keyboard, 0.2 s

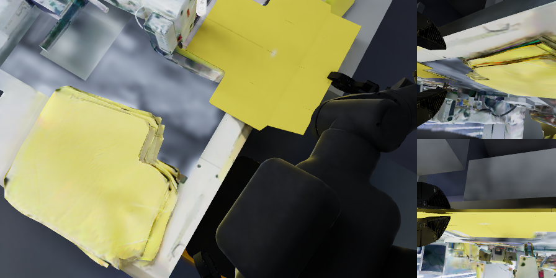R 434 1099 437, -72 34 60, -29 -94 19, 10. L -20 1036 -156, -46 30 84, -29 -94 17, 57. Camera 1145, 0 98 19, 100 0 0

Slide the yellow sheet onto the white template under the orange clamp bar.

R> d4 w6 x10
